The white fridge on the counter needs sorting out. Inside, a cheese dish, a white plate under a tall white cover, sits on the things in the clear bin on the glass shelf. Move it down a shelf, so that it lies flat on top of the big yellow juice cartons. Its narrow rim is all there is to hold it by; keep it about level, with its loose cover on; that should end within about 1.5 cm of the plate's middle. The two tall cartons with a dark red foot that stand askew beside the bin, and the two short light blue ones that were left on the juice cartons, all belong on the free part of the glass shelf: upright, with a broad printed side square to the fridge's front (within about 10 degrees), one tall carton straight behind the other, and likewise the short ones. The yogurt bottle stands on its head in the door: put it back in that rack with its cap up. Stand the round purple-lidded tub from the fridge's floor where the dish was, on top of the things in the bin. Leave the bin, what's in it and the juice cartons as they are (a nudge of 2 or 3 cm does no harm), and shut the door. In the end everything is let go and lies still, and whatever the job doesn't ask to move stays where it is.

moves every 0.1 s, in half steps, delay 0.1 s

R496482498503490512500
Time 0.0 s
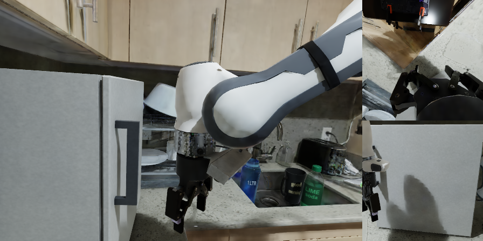C510 R511577353502600502441503419086e614465311

R493466493506480525500
R491448489508472537500
R497436486510468543500
R504430484512466545500
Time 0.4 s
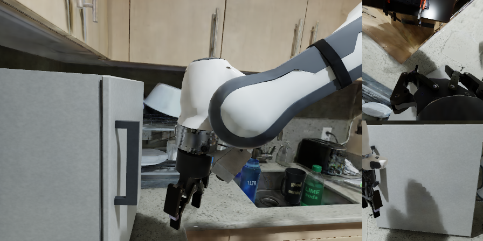C510 R507573353489599505450499413086e619466309

R506430482512466545500
R508432483510466545500
R506432482510466545500
R504434482510466545500
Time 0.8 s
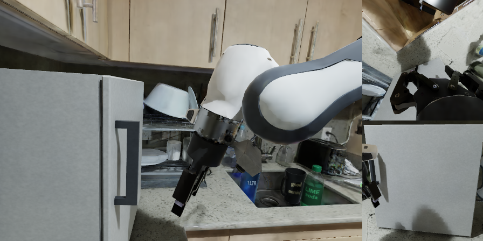C510 R506563351467594507466495406086e633469306

R502434482509464547500
R502436480509464547500
R502436480509464547500
R502436480510464545500
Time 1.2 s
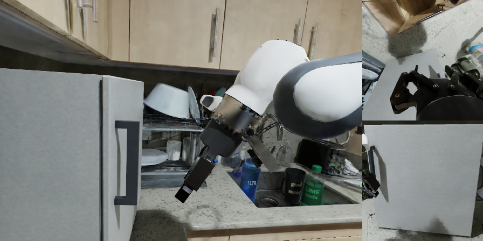C510 R504554349446584504484494402086e645473308

R502436478510464545500
R500434478510464545500
R498434478509464547500
R502452482507474535500
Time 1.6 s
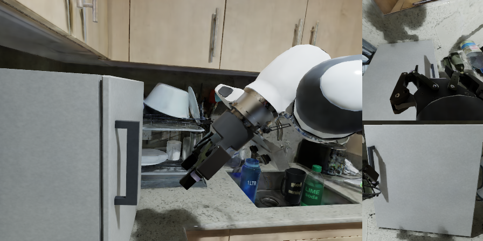C510 R502545348430571498502498400086e655477315

R506472484504484522500
R507486489501492512500
R507490495501494506500
R504492498501496506500
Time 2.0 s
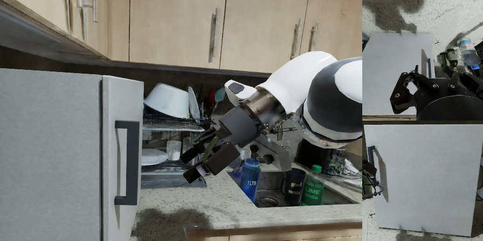C510 R503543346425566494507500400086e660481321

R502492498
R502494498
R502496498
hold
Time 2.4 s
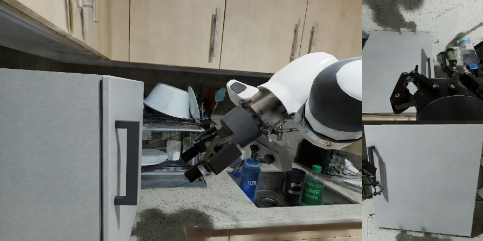C510 R503542346424564493509500400086e661481321

hold
hold
hold
hold
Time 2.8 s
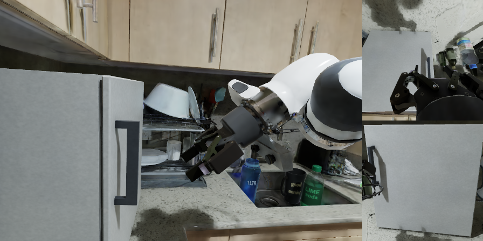C510 R503542346423564493509500400086e662482322

R470490497500502498479
R444478492498502498479
R429474491498502498482
R410472491498504496475
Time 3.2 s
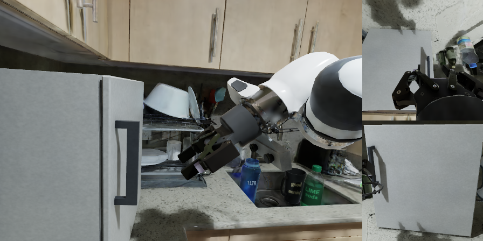C510 R500539344422562493510500400065e659480323

R404476492499506494483
R406480495501506494485
R412486497501506494490
R422490498501504494495
